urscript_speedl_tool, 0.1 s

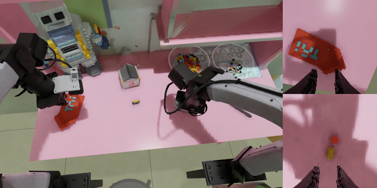R 174 660 250, 5 100 9, 96 -2 -27, 23. L -259 545 236, 13 99 3, 28 -1 -96, 24. Camera 704, 0 90 43, 100 0 0

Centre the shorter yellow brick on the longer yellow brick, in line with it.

speedl(in_tool([0.000, 0.003, 0.005, -0.03, -0.01, 0.09]), a=5) # right
rq_move(191) # right
speedl(in_tool([0.000, 0.000, 0.000, 0.00, 0.00, 0.00]), a=5) # left
rq_move(189) # left
